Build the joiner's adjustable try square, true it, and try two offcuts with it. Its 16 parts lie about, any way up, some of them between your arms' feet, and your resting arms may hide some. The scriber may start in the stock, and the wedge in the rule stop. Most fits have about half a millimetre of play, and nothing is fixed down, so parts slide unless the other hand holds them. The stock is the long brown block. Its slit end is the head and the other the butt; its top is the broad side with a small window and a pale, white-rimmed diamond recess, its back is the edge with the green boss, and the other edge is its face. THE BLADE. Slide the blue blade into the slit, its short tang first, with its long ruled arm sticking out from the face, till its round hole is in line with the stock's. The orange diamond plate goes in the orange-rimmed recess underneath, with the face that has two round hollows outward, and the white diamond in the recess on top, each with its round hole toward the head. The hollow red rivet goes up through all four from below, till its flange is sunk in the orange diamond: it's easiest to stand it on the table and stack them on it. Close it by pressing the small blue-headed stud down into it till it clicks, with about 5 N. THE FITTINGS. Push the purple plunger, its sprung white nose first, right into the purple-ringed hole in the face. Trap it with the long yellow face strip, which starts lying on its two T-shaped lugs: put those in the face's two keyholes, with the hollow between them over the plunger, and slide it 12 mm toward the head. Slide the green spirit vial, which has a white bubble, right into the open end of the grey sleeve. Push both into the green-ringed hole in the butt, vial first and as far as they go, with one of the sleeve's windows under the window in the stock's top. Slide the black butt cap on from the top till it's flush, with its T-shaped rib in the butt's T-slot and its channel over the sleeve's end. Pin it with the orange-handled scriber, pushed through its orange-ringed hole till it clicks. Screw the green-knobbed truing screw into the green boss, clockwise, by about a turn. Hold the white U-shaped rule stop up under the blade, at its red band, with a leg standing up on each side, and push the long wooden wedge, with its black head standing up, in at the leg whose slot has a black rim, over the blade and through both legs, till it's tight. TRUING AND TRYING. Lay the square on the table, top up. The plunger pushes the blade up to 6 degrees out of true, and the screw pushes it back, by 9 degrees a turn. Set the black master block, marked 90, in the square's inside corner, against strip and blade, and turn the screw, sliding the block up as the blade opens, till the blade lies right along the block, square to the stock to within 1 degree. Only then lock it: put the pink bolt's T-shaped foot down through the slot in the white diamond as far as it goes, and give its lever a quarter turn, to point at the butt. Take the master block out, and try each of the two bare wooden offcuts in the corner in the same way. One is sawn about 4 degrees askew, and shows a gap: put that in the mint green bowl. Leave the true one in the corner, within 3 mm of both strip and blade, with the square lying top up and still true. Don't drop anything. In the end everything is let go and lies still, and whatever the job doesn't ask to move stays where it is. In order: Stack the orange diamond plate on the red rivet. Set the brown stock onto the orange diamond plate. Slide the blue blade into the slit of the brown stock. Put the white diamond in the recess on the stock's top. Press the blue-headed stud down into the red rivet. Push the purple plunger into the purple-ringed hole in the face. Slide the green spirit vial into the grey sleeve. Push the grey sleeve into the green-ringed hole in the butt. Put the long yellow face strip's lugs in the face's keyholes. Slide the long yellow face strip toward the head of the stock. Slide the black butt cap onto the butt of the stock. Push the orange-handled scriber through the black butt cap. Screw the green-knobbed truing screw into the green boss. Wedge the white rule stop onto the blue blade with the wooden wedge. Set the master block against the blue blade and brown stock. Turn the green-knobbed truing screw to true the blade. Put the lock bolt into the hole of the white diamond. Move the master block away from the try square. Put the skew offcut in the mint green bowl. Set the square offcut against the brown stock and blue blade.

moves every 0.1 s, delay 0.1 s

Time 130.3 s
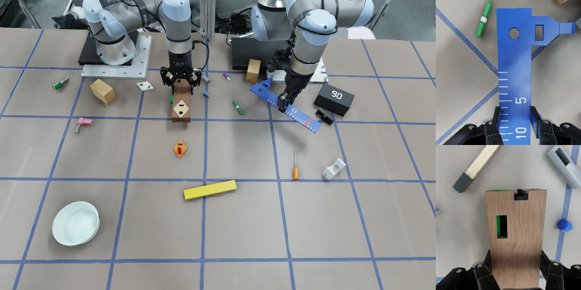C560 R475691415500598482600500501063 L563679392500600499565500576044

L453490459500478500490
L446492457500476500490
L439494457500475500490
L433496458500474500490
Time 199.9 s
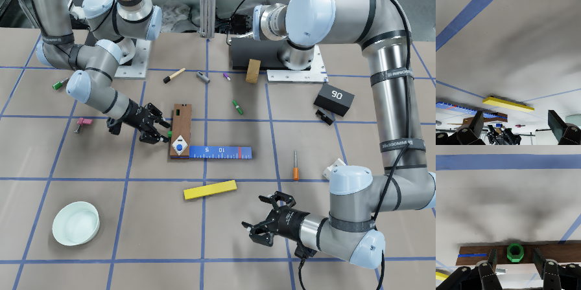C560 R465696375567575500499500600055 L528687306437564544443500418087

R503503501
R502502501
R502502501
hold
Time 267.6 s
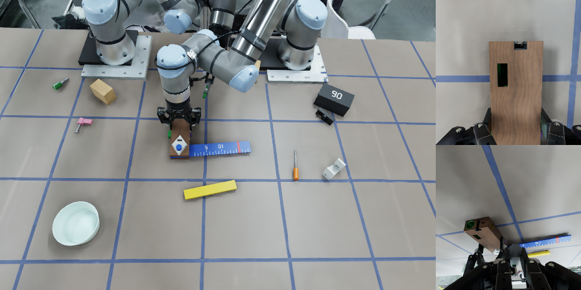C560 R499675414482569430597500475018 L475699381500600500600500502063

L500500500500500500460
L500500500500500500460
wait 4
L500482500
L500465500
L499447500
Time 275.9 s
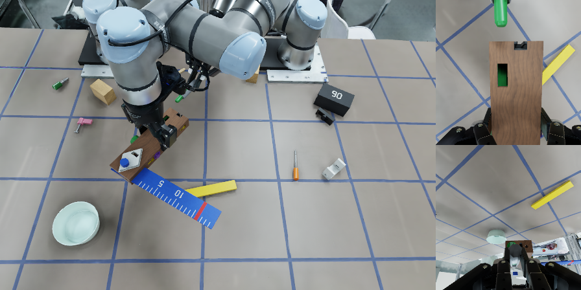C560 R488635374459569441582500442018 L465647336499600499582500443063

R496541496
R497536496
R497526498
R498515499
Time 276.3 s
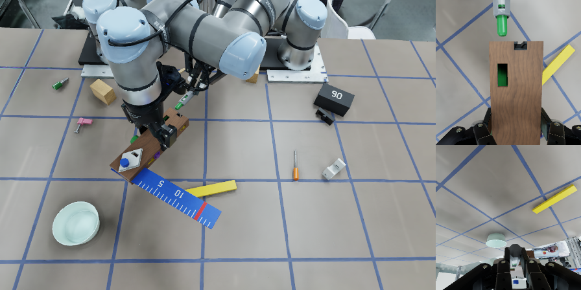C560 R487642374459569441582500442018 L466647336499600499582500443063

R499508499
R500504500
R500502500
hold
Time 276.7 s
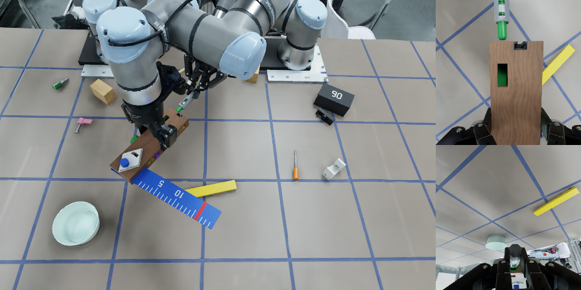C560 R487645373459569441582500442018 L466647336499600499582500443063

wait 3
R499500499
R499500498
R498500497
R498500497
R498500497
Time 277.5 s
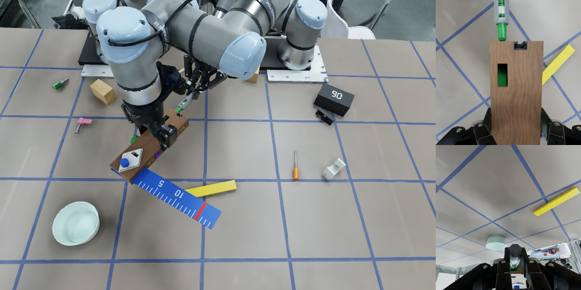C560 R486645373459569441582500442018 L465647336499600499582500443063

R498500497
R498500497
R498500496
R498500496
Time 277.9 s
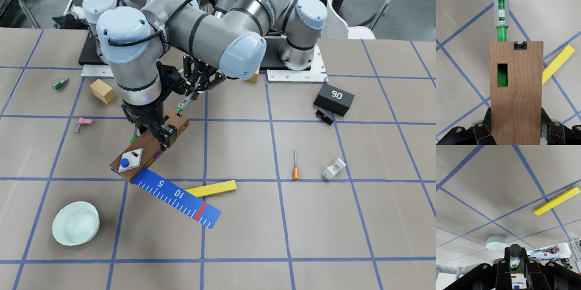C560 R486645372459569441582500442018 L465647336499600499582500443063

R498500496
R498500497
R498500497
R498500497
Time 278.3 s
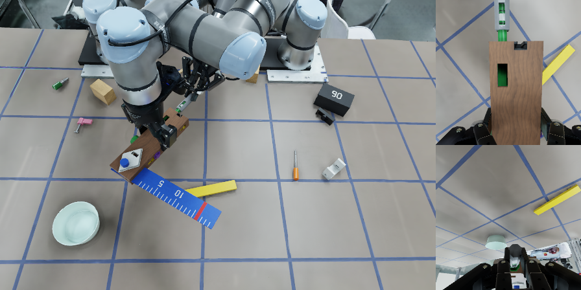C560 R485645371459569441582500442018 L465647336499600499582500443063

R498500497
R498500496
R498500496
R498500496
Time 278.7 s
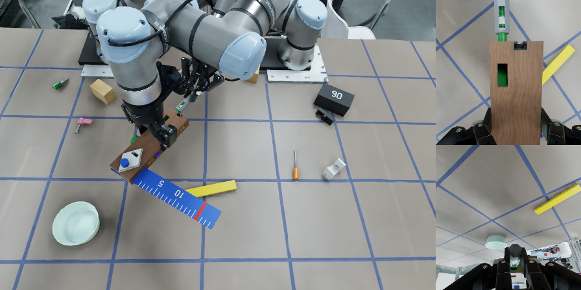C560 R485645371459569441582500442018 L465647336499600499582500443063

R497500497
R497500497
R497500497
R498499497
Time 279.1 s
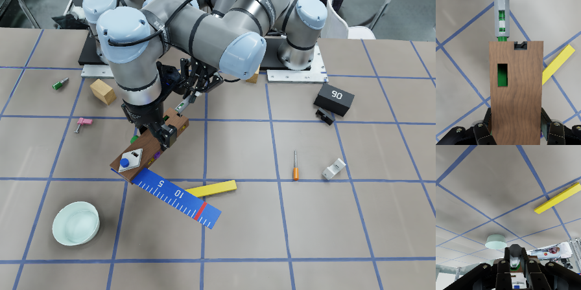C560 R484645370459569441582500442018 L465647336499600499582500443063

R498499497
R498499496
R498499496
R498499496
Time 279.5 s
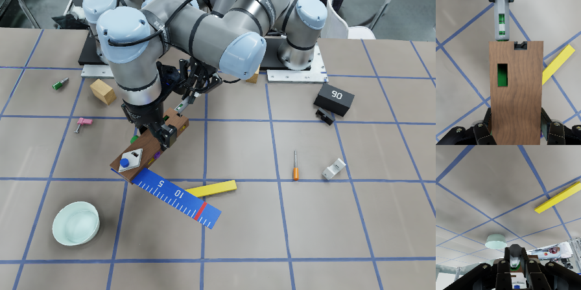C560 R484645369459569441582500442018 L465647336499600499582500443063

R498499497
R498500497
R498500497
R498500497
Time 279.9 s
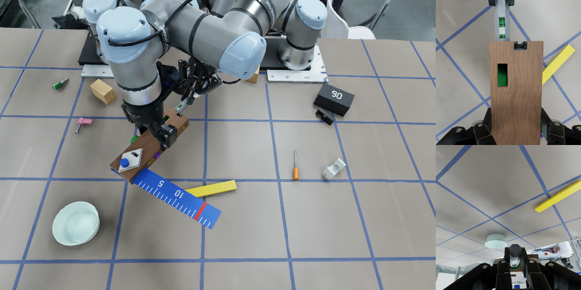C560 R483645368459569441582500442018 L465647336499600499582500443063

R497500496
R497500496
R497500496
R498500497
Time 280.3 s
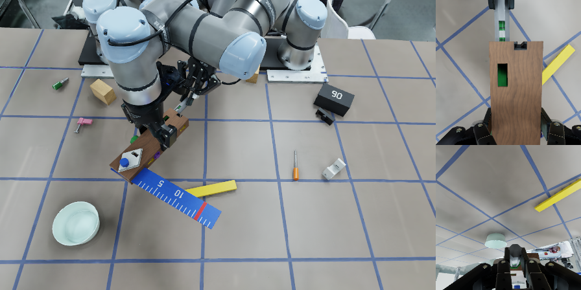C560 R482645367459569441582500442018 L465647336499600499582500443063

R498500497
R498500497
R498500497
R498500496
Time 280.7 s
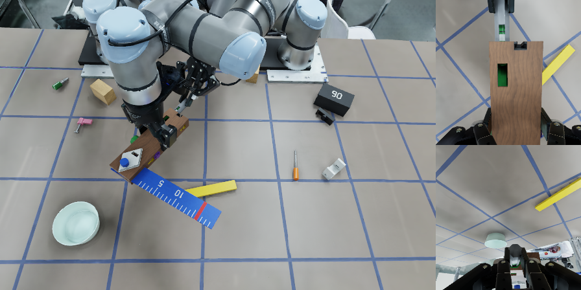C560 R482645367459569441582500442018 L466647336499600499582500443063

R498500496
R498500496
R498500497
R498500497
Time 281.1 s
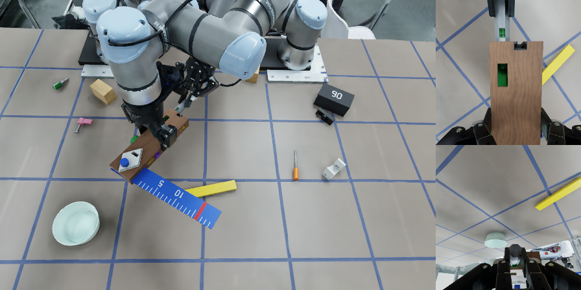C560 R481645366459569441582500442018 L466647336499600499582500443063

R498500497
R497500497
R497500497
R497500496
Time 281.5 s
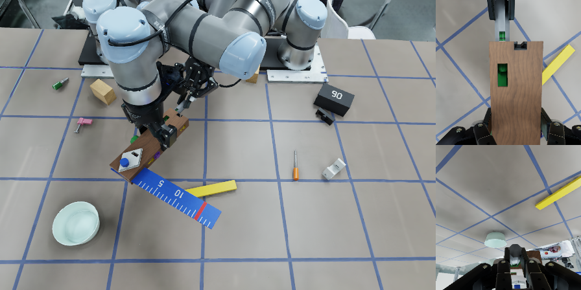C560 R481645365459569441582500442018 L466647336499600499582500443063

R498500496
R498500497
R498500497
R498500497
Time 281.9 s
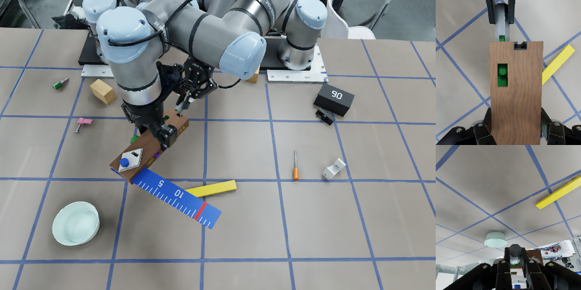C560 R480645364459569441582500442018 L466647336499600499582500443063

R498500497
R498500496
R498500496
R497500496
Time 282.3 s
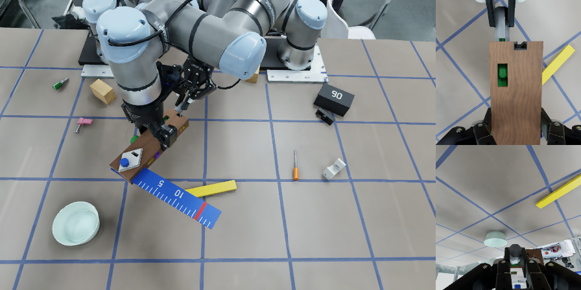C560 R480645363459569441582500442018 L466647336499600499582500443063

R497500497
R497500497
R498500497
R497500497
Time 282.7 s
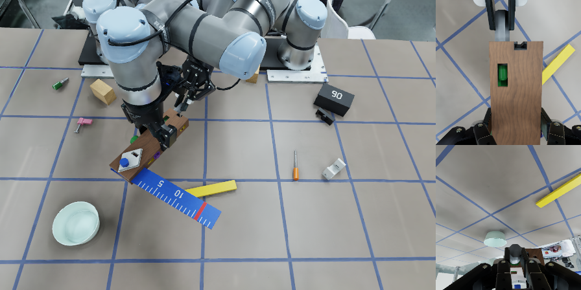C560 R479645363459569441582500442018 L465647336499600499582500443063

R497500496
R497500496
R497500496
R497500496
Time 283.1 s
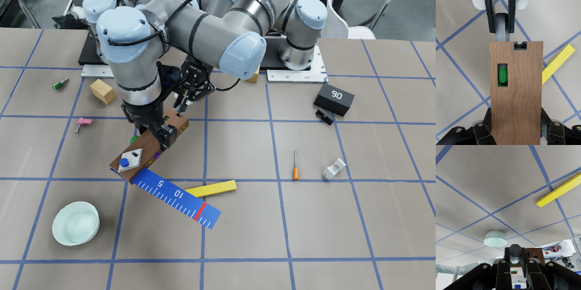C560 R479645362459569441582500442018 L465647336499600499582500443063

R497500496
R497500496
R498500497
R499500498
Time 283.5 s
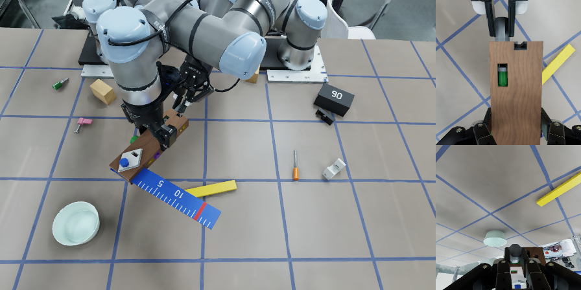C560 R478645361459569441582500442018 L465647336499600499582500443063

hold
hold
hold
R500499500500500500514
R500499500500500500510
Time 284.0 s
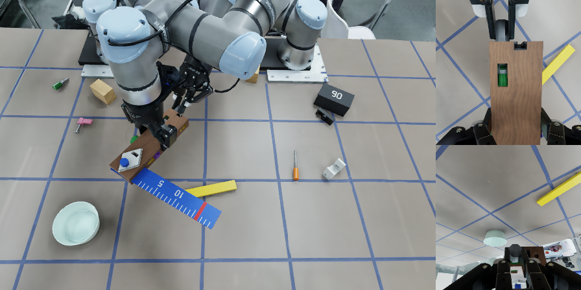C560 R478645361459569441582500442018 L465647336499600499582500443063

R500499500500500500510
R500499500500500500510
R502499503
R504499505
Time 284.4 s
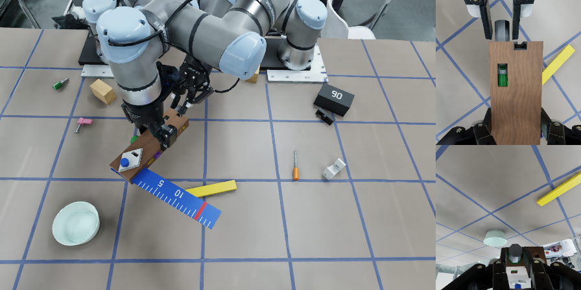C560 R478645361459569441582500442027 L465647336499600499582500443063

R506500508
R507499510
R508499511
R508499512
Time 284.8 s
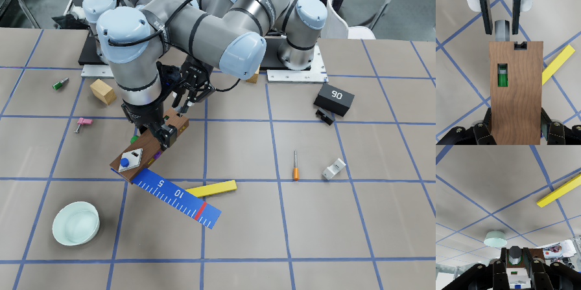C560 R479645362458569441582500442027 L465647336499600499582500443063

R508499512
R509499512
R506502508500500500472
R504505505500500500472
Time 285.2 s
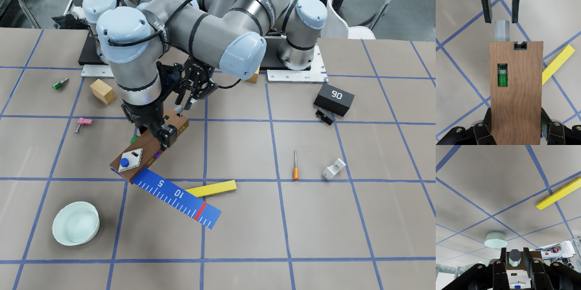C560 R481645365458569441582500442027 L465647336499600499582500443063

R502506502500500500472
R501506501
R500505501500500500487
R498503499
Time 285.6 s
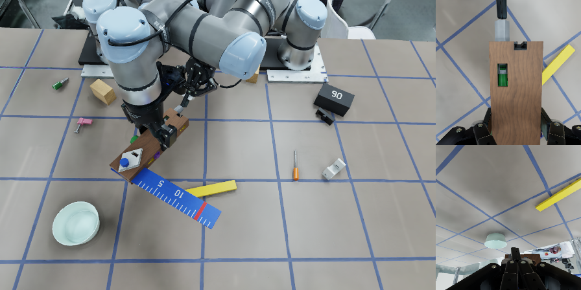C560 R481646366458569441582500442000 L465647336499600499582500443063

R497502497
R496501495
R495501494
R495501493
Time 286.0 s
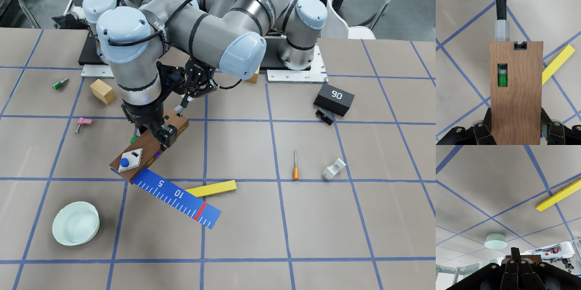C560 R481647365458569441582500442000 L465647336499600499582500443063

R495500494
R496500494
R496500495
R497500495
